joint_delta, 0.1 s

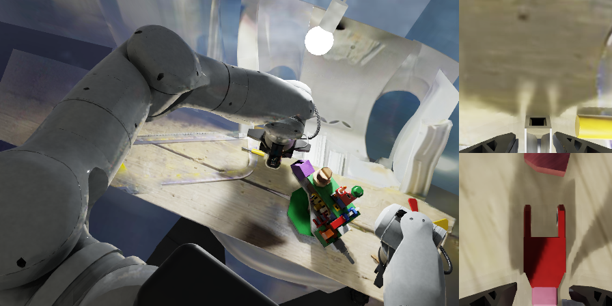R joints -78 -71 59 -74 105 -30 -81, 341 -243 20, -2 -28 -96, -100 8 0, 31. L joints 26 -70 27 -57 23 -18 -45, 415 127 27, 0 0 -100, -34 94 0, 19. Camera 78 26 972, 27 19 -94, 59 -81 0

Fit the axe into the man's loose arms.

R502498497515504502512501 L509490502521503494508502
